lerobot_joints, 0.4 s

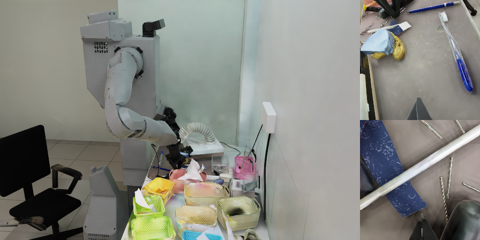R joints -31 -71 85 126 -77 -46 -36, 279 -233 15, 16 8 -98, 66 -75 5, 1. L joints -43 9 0 -124 -26 -27 72, 200 54 77, 13 -90 -42, -92 5 -38, 0. Camera 461 -1812 883, -10 93 -34, 99 11 0
{"right_j1.pos": -31.3, "right_j2.pos": -71.4, "right_j3.pos": 85.3, "right_j4.pos": 126.5, "right_j5.pos": -77.4, "right_j6.pos": -46.0, "right_j7.pos": -35.6, "right_grip.pos": 1, "left_j1.pos": -42.7, "left_j2.pos": 8.8, "left_j3.pos": -0.3, "left_j4.pos": -124.5, "left_j5.pos": -25.7, "left_j6.pos": -26.6, "left_j7.pos": 72.1, "left_grip.pos": 0}

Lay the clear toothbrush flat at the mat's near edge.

{"right_j1.pos": -32.0, "right_j2.pos": -70.8, "right_j3.pos": 86.8, "right_j4.pos": 126.8, "right_j5.pos": -81.1, "right_j6.pos": -44.1, "right_j7.pos": -39.5, "right_grip.pos": 0, "left_j1.pos": -42.7, "left_j2.pos": 8.8, "left_j3.pos": -0.3, "left_j4.pos": -124.5, "left_j5.pos": -25.7, "left_j6.pos": -26.6, "left_j7.pos": 72.1, "left_grip.pos": 0}
